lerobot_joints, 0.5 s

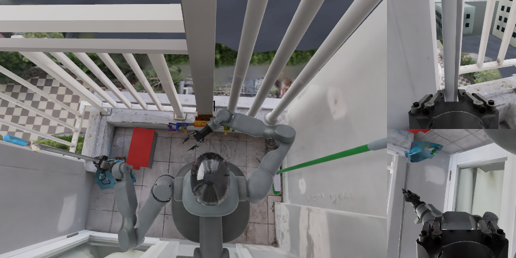R joints 12 58 -64 96 -118 -15 60, 239 151 515, -61 78 -15, -77 -63 -12, 51. L joints 122 -60 -89 -126 -87 17 -60, 153 742 454, 25 83 -50, 96 -28 1, 23. Camera -11 6 1834, 26 7 -96, 4 -100 -7
{"right_j1.pos": 12.1, "right_j2.pos": 57.7, "right_j3.pos": -63.7, "right_j4.pos": 96.0, "right_j5.pos": -118.3, "right_j6.pos": -14.8, "right_j7.pos": 60.0, "right_grip.pos": 53, "left_j1.pos": 121.5, "left_j2.pos": -60.5, "left_j3.pos": -89.0, "left_j4.pos": -125.5, "left_j5.pos": -86.9, "left_j6.pos": 16.6, "left_j7.pos": -59.9, "left_grip.pos": 24}

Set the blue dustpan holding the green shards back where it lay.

{"right_j1.pos": 12.1, "right_j2.pos": 57.7, "right_j3.pos": -63.7, "right_j4.pos": 96.0, "right_j5.pos": -118.3, "right_j6.pos": -14.8, "right_j7.pos": 60.0, "right_grip.pos": 54, "left_j1.pos": 117.3, "left_j2.pos": -62.1, "left_j3.pos": -87.4, "left_j4.pos": -123.8, "left_j5.pos": -86.3, "left_j6.pos": 12.0, "left_j7.pos": -71.3, "left_grip.pos": 0}
